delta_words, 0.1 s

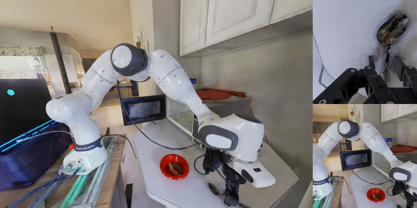R 270 481 277, -3 100 -1, 53 3 85, 36. Camera 493, -1 28 96, 100 4 0

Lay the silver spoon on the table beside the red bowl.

R right 6 down 4 away 3 tipaway 1 cw 1 tipright 2 open 1
